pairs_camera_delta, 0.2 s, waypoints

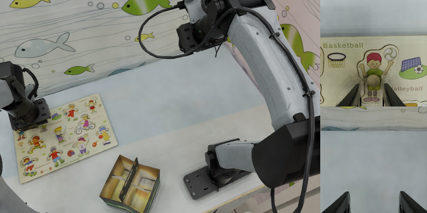R 79 -165 637, -23 0 97, 91 -34 22, 51. L -376 51 769, -8 35 93, 91 -36 22, 24. Camera 709, 0 -53 -85

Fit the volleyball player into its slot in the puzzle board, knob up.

R: position x=+0 y=+0 z=+0 rotation rx=-0.1 ry=-0.2 rz=-0.4 grip=-1 | L: position x=+13 y=-21 z=-36 rotation rx=+4.9 ry=-2.5 rz=+1.4 grip=+37
